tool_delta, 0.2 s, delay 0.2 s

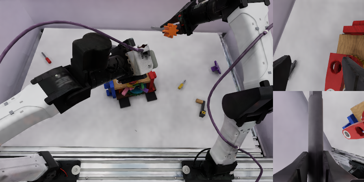R 116 379 448, -63 65 42, 49 76 -43, 16. L 9 399 317, 71 33 62, 38 56 -74, 56. Camera 704, 3 89 46, 100 -3 0

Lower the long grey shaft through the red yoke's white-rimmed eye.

R500500500500500500484 L549475532529533522499
